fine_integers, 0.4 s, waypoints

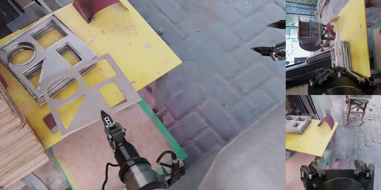R 293 -320 543, 77 23 -60, 28 -96 -2, 88. L 380 111 503, 93 -17 -32, -32 6 -95, 6. Camera 40 253 1335, 35 -27 -90, -61 -79 0
29325,-32008,54287,-26605,-3582,-13298,8780,37983,11126,50291,-13343,16036,-11457,583

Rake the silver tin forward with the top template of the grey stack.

29325,-32008,54287,-26605,-3582,-13298,8780,26593,13406,49650,-12756,17624,-11788,0
